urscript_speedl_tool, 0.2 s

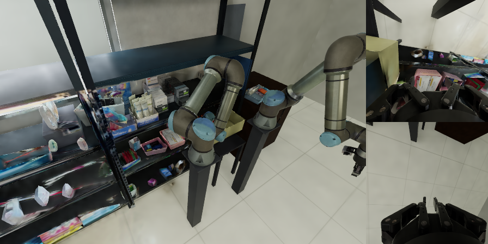R 973 831 569, 30 95 1, 69 -22 69, 25. L 56 1003 1008, -44 88 20, -70 -19 -69, 88. Camera 785, 1 64 77, 100 -1 0

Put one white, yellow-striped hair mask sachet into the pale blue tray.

speedl(in_tool([0.000, 0.000, 0.000, 0.00, 0.00, 0.00]), a=5) # right
rq_move(185) # right
speedl(in_tool([-0.005, -0.004, 0.007, 0.06, -0.01, 0.02]), a=5) # left
rq_move(0) # left
